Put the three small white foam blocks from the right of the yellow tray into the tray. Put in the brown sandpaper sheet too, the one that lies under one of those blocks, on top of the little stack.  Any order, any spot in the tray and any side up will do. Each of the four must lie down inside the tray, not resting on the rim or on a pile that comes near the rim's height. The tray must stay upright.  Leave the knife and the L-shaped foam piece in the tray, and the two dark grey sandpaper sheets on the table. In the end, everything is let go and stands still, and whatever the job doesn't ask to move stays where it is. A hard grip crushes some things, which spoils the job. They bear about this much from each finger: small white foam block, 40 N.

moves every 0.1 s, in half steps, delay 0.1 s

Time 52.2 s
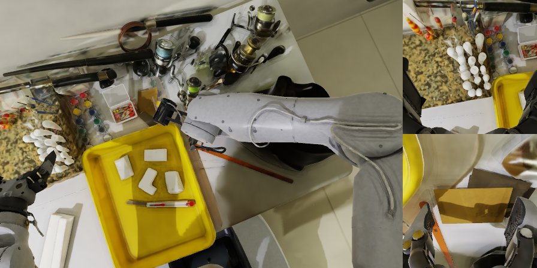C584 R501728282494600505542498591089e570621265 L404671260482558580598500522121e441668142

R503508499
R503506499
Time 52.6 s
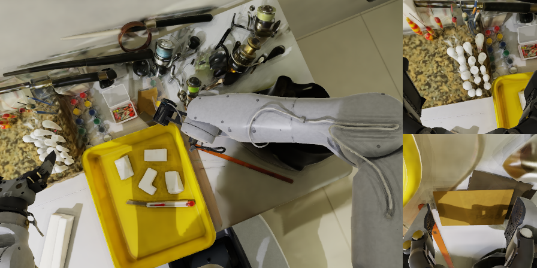C584 R501728282494600505542498591090e569622265 L404671260482558580598500522121e441668142

hold
R500498500
R503498499
hold
R504498502500500500495
R505498504500500500495
R504500502500500500492
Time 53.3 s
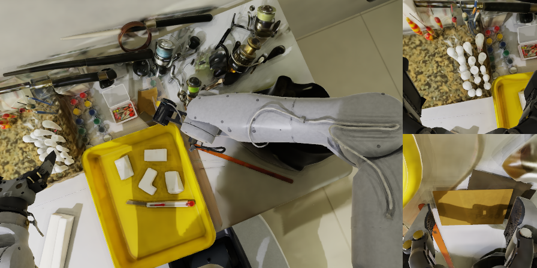C584 R501728282494600505542498591086e569622265 L404671260482558580598500522121e441668142

R504500502500500500492
R502500501500500500492
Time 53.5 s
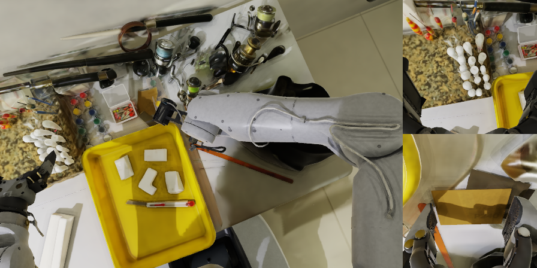C584 R501728282494600505542498591081e569621265 L404671260482558580598500522121e441668142

R503500499500500500492
R503502499500500500492
